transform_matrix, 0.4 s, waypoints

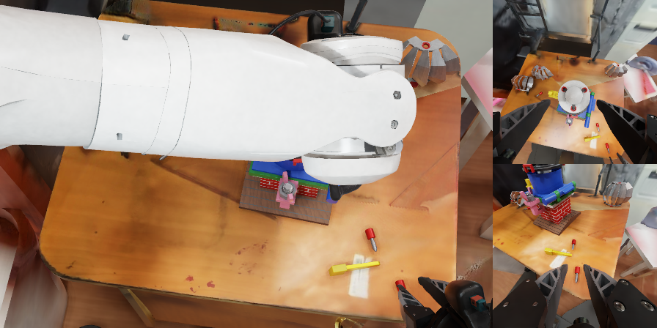R 278 -198 59, 67 29 -68, 33 -94 -7, 29. L 450 -57 252, 50 1 -87, 0 -100 -1, 81. Camera 95 19 924, 39 -1 -92, -2 -100 0
right matrix: 0.664 0.330 0.671 0.278 0.177 -0.941 0.287 -0.198 0.727 -0.072 -0.683 0.059; gripper: 0.029
left matrix: 0.869 0.001 0.495 0.450 -0.002 -1.000 0.005 -0.057 0.495 -0.006 -0.869 0.252; gripper: 0.081

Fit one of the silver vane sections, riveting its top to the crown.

right matrix: 0.706 0.219 0.674 0.270 0.152 -0.976 0.158 -0.202 0.692 -0.009 -0.722 0.040
left matrix: 0.868 0.001 0.496 0.450 -0.002 -1.000 0.005 -0.057 0.496 -0.006 -0.868 0.252
